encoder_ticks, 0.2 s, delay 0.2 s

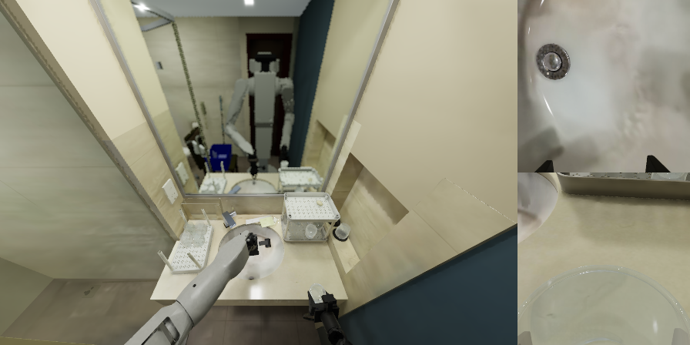R joints 35 -16 12 96 -12 8 -8, 345 -208 110, 91 10 -41, 10 -100 -1, 71. L joints 16 23 -43 -79 -45 34 55, 553 97 114, 27 -10 -96, -96 -9 -26, 48. Torso joints -47. Base. Camera 153 61 983, 79 1 -61, 0 -100 0
2444,1868,2180,3138,1917,2137,1961,71,2235,2307,1564,1148,1537,2436,2673,48,-47,0,0,2048

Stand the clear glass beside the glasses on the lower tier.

2444,1868,2180,3138,1917,2138,1961,58,2235,2306,1562,1150,1537,2436,2675,48,-47,10,0,2048
